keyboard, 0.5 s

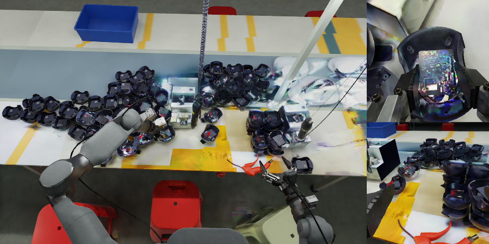R 366 928 350, -23 26 94, 97 5 22, 100. L -90 1114 560, 44 87 21, 45 -1 -89, 40. Camera 1148, 0 87 49, 100 0 0

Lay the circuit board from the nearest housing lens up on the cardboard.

R> a86 f11 w11 k11 q4 j24 x4 L> d4 r45 w5 l2 x13
